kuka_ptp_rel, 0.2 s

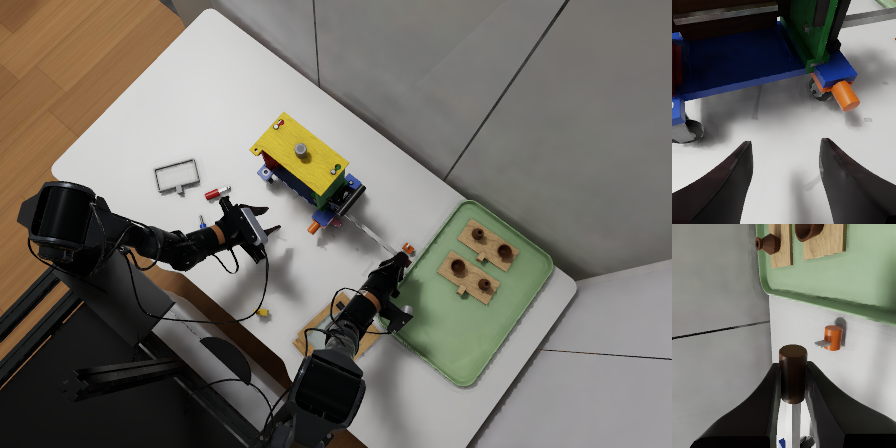R joints 15 111 -32 20 -47 83, 414 -243 92, 87 0 -49, -49 0 -87, 18. L joints -58 113 -37 -52 -41 16, 301 40 83, 76 -27 -59, -30 -95 5, 47. Camera 204 -239 1191, 16 14 -98, 64 -77 0

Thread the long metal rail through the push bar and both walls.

R: GRIP(0.0)
L: PTP_REL {A1 0.64, A2 0.04, A3 1.67, A4 -3.21, A5 -3.14, A6 -0.53}
L: GRIP(48.4)
